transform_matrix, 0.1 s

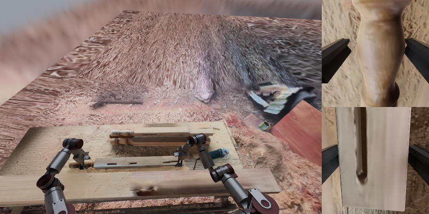R 464 -131 44, 1 27 -96, 100 -1 1, 82. L 477 619 32, 0 -5 -100, -100 0 0, 74. Camera -42 32 1254, 69 -4 -72, -5 -100 1
right matrix: 0.010 1.000 0.008 0.464 0.964 -0.012 0.266 -0.131 0.266 0.005 -0.964 0.044; gripper: 0.082
left matrix: -0.003 -1.000 -0.003 0.477 -0.999 0.003 -0.047 0.619 0.047 0.003 -0.999 0.032; gripper: 0.074

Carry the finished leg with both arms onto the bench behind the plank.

right matrix: 0.015 1.000 0.009 0.464 0.966 -0.017 0.259 -0.133 0.259 0.005 -0.966 0.051; gripper: 0.083
left matrix: -0.009 -1.000 -0.003 0.477 -0.999 0.009 -0.046 0.620 0.046 0.003 -0.999 0.038; gripper: 0.075
